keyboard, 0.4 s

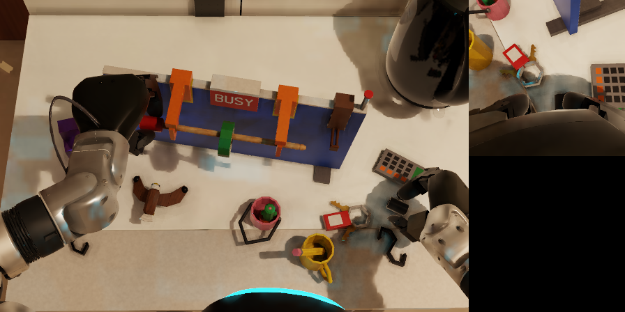R 265 830 282, -60 77 19, 46 15 87, 35, tips -30 62 127, -28 105 123, -56 44 54. L -93 695 349, 27 94 19, 16 -24 96, 17, tips 6 74 129, 2 96 132, 43 41 59. Camera 871, 2 92 40, 100 -2 0

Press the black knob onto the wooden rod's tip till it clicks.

R> a1 f6 w3 k1 q1 l4 x3 L> x17
